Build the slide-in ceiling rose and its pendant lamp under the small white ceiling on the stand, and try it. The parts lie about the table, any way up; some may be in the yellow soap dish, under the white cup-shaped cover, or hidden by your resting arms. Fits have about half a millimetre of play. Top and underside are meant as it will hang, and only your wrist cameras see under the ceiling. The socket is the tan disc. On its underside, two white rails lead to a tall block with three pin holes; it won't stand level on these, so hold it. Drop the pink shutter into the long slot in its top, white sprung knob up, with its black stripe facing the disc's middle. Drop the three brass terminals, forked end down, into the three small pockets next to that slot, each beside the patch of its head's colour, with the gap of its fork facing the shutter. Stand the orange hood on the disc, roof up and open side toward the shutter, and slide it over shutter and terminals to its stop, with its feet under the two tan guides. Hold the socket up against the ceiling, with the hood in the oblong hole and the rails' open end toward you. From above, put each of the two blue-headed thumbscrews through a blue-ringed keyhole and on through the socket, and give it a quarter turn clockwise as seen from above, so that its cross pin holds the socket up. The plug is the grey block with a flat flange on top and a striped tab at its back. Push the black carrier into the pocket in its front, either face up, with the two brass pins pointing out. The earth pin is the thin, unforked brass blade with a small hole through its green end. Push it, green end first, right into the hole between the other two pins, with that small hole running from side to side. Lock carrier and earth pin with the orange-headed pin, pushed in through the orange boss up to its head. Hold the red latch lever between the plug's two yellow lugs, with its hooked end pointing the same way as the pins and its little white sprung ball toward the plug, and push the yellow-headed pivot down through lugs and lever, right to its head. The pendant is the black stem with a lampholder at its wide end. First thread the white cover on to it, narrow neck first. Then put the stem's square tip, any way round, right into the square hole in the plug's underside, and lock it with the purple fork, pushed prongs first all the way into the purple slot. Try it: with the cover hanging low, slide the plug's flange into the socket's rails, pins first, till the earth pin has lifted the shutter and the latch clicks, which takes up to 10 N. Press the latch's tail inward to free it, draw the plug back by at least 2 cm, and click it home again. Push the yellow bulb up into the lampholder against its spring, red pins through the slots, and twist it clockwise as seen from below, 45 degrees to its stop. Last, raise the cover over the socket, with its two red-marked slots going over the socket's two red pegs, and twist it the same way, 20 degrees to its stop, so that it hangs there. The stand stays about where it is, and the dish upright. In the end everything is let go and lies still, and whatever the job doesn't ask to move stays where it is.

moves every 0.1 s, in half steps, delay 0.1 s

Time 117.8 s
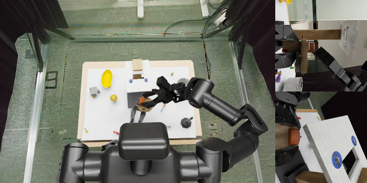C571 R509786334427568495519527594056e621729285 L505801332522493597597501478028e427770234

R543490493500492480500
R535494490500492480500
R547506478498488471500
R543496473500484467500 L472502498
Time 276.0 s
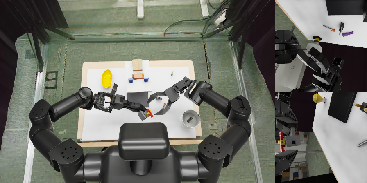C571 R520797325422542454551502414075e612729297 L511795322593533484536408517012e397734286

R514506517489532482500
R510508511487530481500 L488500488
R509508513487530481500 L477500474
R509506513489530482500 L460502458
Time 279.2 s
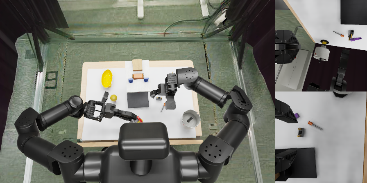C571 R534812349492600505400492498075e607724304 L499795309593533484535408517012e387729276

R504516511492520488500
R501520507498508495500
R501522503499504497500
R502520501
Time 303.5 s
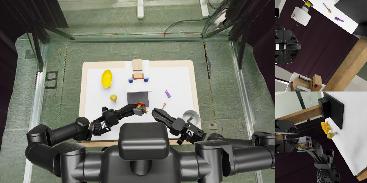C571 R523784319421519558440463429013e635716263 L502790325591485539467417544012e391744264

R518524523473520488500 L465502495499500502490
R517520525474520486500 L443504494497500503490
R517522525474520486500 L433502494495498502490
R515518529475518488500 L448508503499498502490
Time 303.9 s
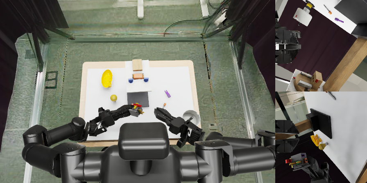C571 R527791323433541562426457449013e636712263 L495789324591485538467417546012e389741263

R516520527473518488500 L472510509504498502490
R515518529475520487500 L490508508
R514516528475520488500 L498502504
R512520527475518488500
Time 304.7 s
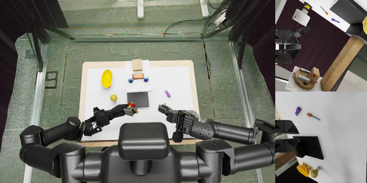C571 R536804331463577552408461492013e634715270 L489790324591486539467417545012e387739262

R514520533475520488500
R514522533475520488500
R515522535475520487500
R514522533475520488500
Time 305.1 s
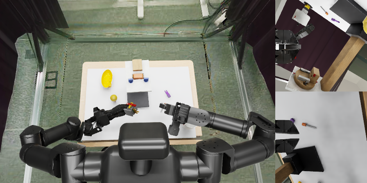C571 R540810335479590539405471513013e629720277 L489790325591486539467417544012e387740262

R513522534475520488500
R516524533474520486500
R514522533473520488500
R514524533473520488500e455534537
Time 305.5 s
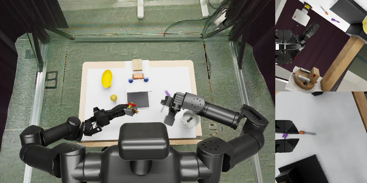C571 R544816339493597521406486532013e622726285 L489790325591486539467417544012e387740262

R516524533477518487500e456532535
R505516522485512493500
R501516512495506498500
R500518509498504499500
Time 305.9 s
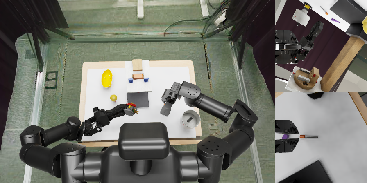C571 R546821344501600508409498542013e615731291 L489790325591486539467417544012e387740262

R500518504
R501516503498502499500
R500516500
R499516502496502500500
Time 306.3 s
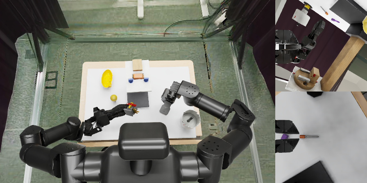C571 R547824345502600507410499544013e613732292 L489790325591486539467417544012e387740262

R499516502
R501512503
R499506502
hold
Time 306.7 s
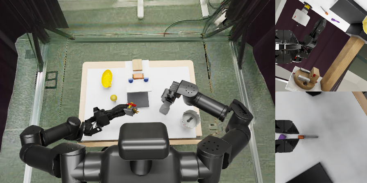C571 R547827345502600504411500545013e612733293 L489790325591486539467417544012e387740262

hold
hold
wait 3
R499508502500500500516
R499520502500500500516
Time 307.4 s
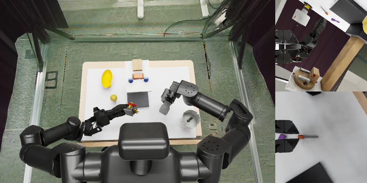C571 R547827345502600505411500545015e612734293 L489790325591486539467417544012e387740262

R498526499500500500512
R499524497498500499505
R499516497
R500512500
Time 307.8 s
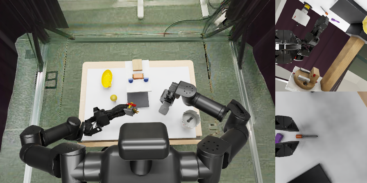C571 R546832345502600504410500545028e610735293 L489790325591486539467417544012e387740262

R500514500
R501512498
R501512498
R501514498
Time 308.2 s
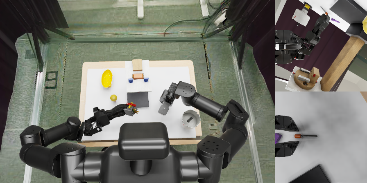C571 R546834346502600504410500545028e609736293 L489790325591486539467417544012e387740262

R501514498
R501508498
hold
hold
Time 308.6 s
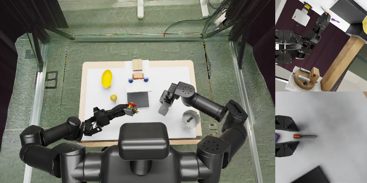C571 R546836346502600504410500545028e609736293 L489790325591486539467417544012e387740262

hold
R499502497501500498472
R499502497503500499472
R497502497500500500481
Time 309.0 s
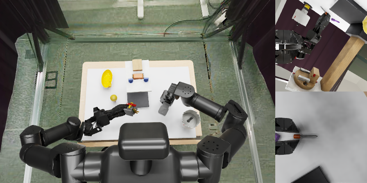C571 R546836346503600505411500545016e609736293 L489790325591486539467417544012e387740262

R499502497500500500490
R503500499500500500490
R503500499500500500490
R501476498 L523500508502496495490
R500450496499502502490 L545500516506492487490
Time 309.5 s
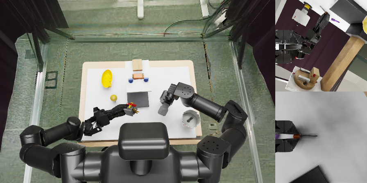C571 R546836345503600505410500544011e609736293 L490790325590485540467416544012e388741262

R489444482496512514490 L564500518507490484490
R480452471496522524490 L563504520507488484490
R481470460492526527490 L539502511504494491490
R483478459488526525490 L513504501
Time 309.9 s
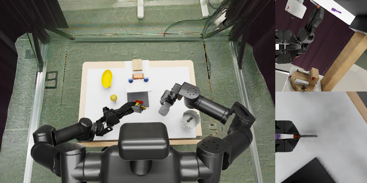C571 R542826340491600502416492553011e615733289 L501789329585473545455419537012e396749265

R485480465487526523490 L495504502
R485478469487528523490 L497504501
R486478472487528523490
R488480473486528520490
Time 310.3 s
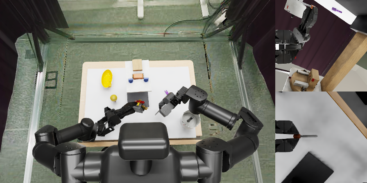C571 R538822333473596496430483569011e621731283 L502790329585473545455419536012e398750265

R489482475485528519490
R487480476485530519490
R489482480486530520490
R488482479486528520490
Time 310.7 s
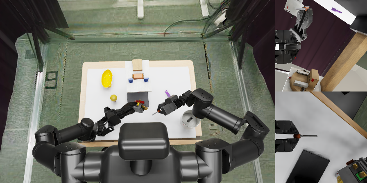C571 R535818328458590494449482584011e625729277 L502790329585473545455419537012e398750265

R492486479485530518490
R489484480485530518490
R488486479485530518490
R487486481485530518490
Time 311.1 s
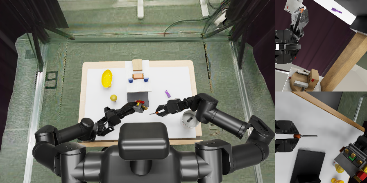C571 R531815325444583496471485595012e628727273 L502790329585473545455419537012e398750265

R488488479485530518490
R488490479485530518490
R488492479485530518490
R485492480485530518490
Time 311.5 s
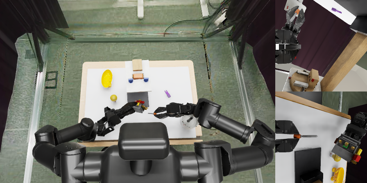C571 R528812321433574502495493600012e631724268 L502790329585473545455419537012e398750265

R483492479485530518490
R482494477487530518490
R482496477488530517490
R481498474488530517490
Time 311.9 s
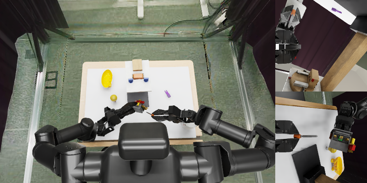C571 R524811318425565512518503598012e632723264 L502790329585473545455419537012e398750265

R479498473487532518490
R480504471487530518490
R486504478491516511490e497516477
R488498488494508504490
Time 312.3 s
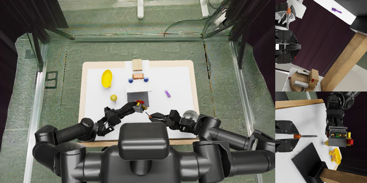C571 R520811315421557524537513592012e632724260 L502790329585473545455419537012e398750265

R489488504499506502490
R486484502498504504490
R488486503498504504490
R489486504
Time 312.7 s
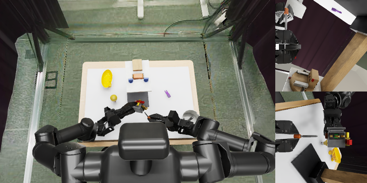C571 R518809314421556526541516590012e632726259 L502790329585473545455419537012e398750265

R488486501498504504490
R490488502
R493492501
R497494501
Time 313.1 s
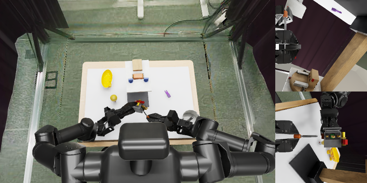C571 R517807314421555527542517589012e632726258 L502790329585473545455419537012e398750265

R499496502
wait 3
R498494505
R495490506
R495490506
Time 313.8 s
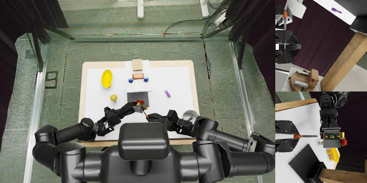C571 R516807315421555527542517589012e632726259 L502790329585473545455419537012e398750265

R497490507
R497490507
R495488506
R495488506
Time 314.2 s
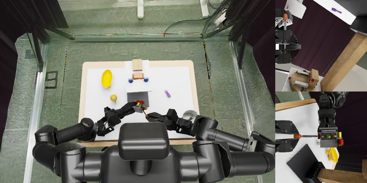C571 R515805315421555527542517589012e632726259 L502790329585473545455419537012e398750265

R495490506
R495488506
R492486507
R491482509
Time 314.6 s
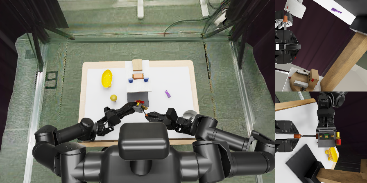C571 R515804316421555527543517589012e632726259 L502790329585473545455418536012e398750265

R490482508
R490480508
R490484507
R492486507
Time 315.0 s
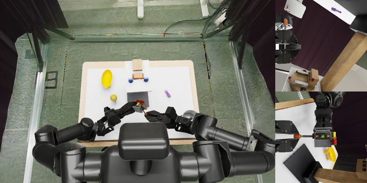C571 R514802317421555527543517589012e632726260 L501790330585473545455418536012e398750265

R492486507
R490484507
R490484508
R492484507
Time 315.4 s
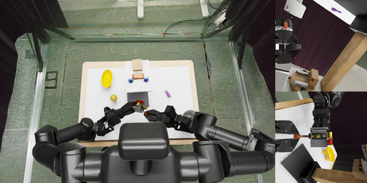C571 R512800318421555527542517589012e632726261 L502790330585473545455418536012e398750265

R492484507
R490484507
R492484507
R490482508
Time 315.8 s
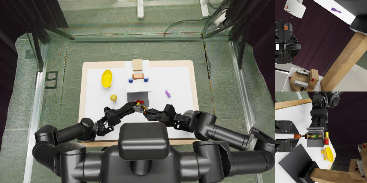C571 R511798319421555527542517589012e631726262 L502790329585473545455418536012e398750265

R492484507
R492484507501498503490
R491484509
R492486507
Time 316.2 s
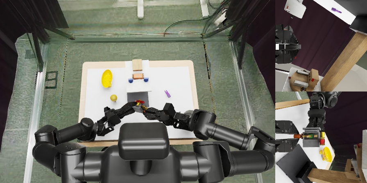C571 R510796320421555526542518589012e631726262 L502790329585473545455418536012e398750265

R493490506
R496494505
R496494505
R497494503
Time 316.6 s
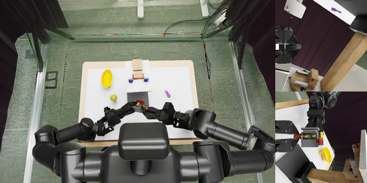C571 R510795320421555526542518589012e631726263 L502790330585473545455418536012e398750265

R497492503
R497492503
R497494503
R497494503
R497492503
R497492503
R497494503
R497494503
R497492503
R497494503
R497494503
R497492503
R497492503
R497494503
R497494503
R497494503
R497492503
R497492503
R497494503
R497494503
R497494503
R495490506
R494484508504500502490
R493482510
R492480512
R490476513505498502490
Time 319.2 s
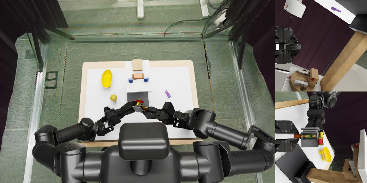C571 R510794321421555526542517589012e631726263 L501790330585473545454419536012e398750265

R489474515507500503490 L502502496
R490476513505500504490 L500504496
R491480509 L501506494
R491480509 L501508492
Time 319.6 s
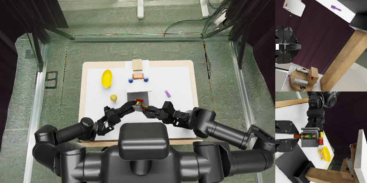C571 R509794322421555527542516589012e631726263 L501789331584472546454419536012e398750265

R491482509 L503508493
R491482509 L501508492
R491482509 L501508492
R491482509 L501508492
R491482509 L503508493
R496486505505500504514 L503508493
R501490503505500504510 L501508492
R523496493501500503508 L501510492
R546506481 L500510496
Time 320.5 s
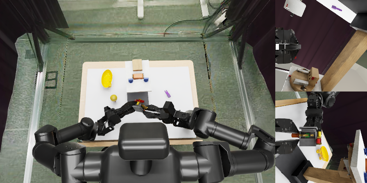C571 R510792322420553528541516590019e632724263 L502789330585472545454419536012e398750265

R566510490492504494500 L499508497
R577514500485508489500 L497504501
R575510508483510488500 L497500503
R574506505486512487500 L497500503
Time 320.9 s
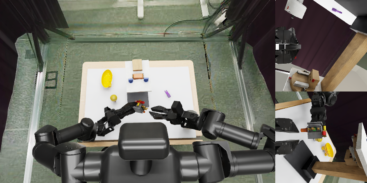C571 R522793321423557527545520587020e636712263 L502790329585473545455418537012e398750265

R578500502488512488500 L497500503
R579500501486512487500 L497500503
R578498492491514487500 L495500502508500506490
R576492486497514488500 L495500502514502513490
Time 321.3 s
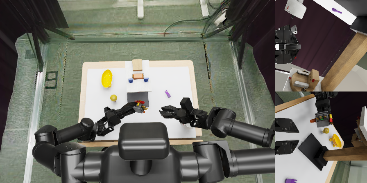C571 R536792323430565529555524580020e638696264 L502790329586474544456418536012e397750265

R578496474495514487500 L491500505517502516490
R577494471499516488500 L492500507520502518490
R576492469501518487500 L492498507521502516490
R577496465501518487500 L492496507521502516490
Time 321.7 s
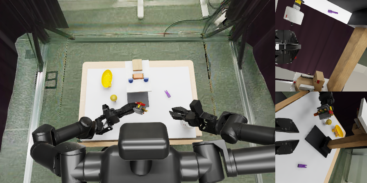C571 R551789320438569537565519573020e637678264 L502791328590478539467409526012e396748265

R547500475501510494500 L493498506513500510490
R548498476502510495500 L493498506513500510490
R562490475506514492500 L494500504518502515490
R577492467505518489500 L492498507519502515490
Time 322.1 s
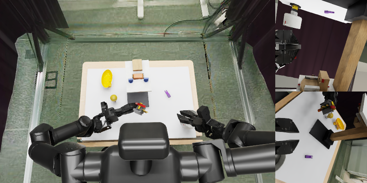C571 R561787316445570545573514567020e634669263 L501792328592483535476404517012e394746266

R576494469507518490500 L494496508522502514490
R577496471509518491500 L493498506522504514490
R578496474509518491500 L492500507521502516490
R559518485504514491500 L492500507527502519490
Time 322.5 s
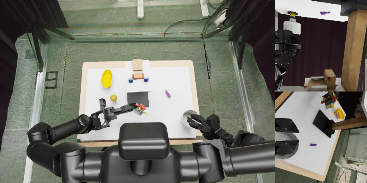C571 R575784311455569556581505559020e633665261 L501793328595488530487401503012e392744266

R540540498503510493500 L494498504530504520490
R516530503502506496500 L493498506532506521490
R507514499 L492498507533506519490
R503504497 L494500508533506519490e494494495
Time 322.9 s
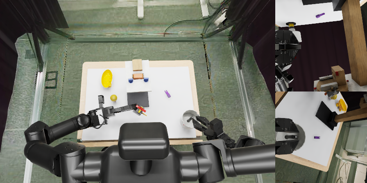C571 R581788311461569561585501553020e635668260 L500794327597496524501402482012e391742266

R503502497 L495502506533506519490
L495498506533504519490
R502502496 L494500504533506519490
R502502496 L496498505534506518490
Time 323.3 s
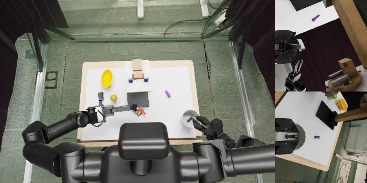C571 R582789311461570561585501553020e635668260 L500795327598506519513410459012e389741266

R503502499 L495500506534506518490
R503502497 L497500503534508518490
R503502497 L497500503534508518490
R503502497 L497500503532508517490
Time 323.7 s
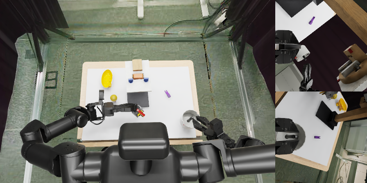C571 R582789311461570561585501553020e635668260 L499796327598515515521425437012e388739267

R503502497 L497500503532508517490
R503502497 L497498503535510516490
L497498503535510516490
L496500505534510518490
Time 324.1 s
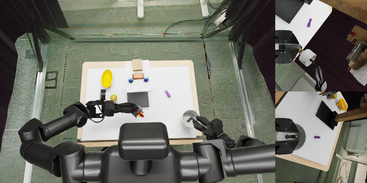C571 R582789310462570561585501553020e635668260 L499797327596524512524445420012e387737267

L497500503533510515490
L498498504533510515490
L497500501533510515490
L499496502535512516490
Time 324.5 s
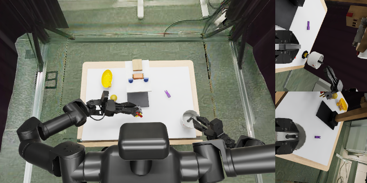C571 R582789310462570560585501553020e634668260 L499798326594533511521469407012e387735268

L499498502535512516490
L499496502533512515490e495496496
L497498501531512514490e496498494
L498496504531512514490
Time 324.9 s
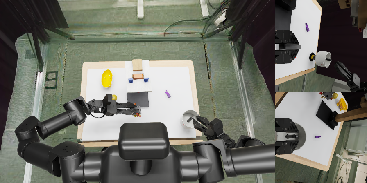C571 R582789310462570560585501553020e634668260 L499799325590541510514495401012e386734268

L499496502533514515490
L499494502533514515490
L499496502533514515490
L499498502533516515490
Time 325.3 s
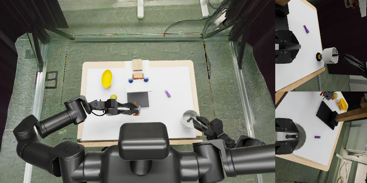C571 R582789310462570560585501553020e634668260 L499800325586549512502519402012e385733269

L500498500531516514490
L498498499531516514490
L498496499531516514490
L500496500531516514490
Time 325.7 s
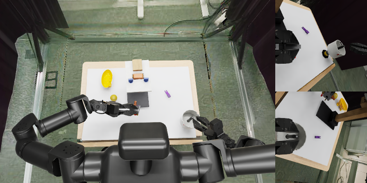C571 R582789310462570560585501553020e634668260 L499801325582556513487540409012e385731270

L500496500530516516490
L499496497530516516490
L499496497530518516490
L500498496530518516490
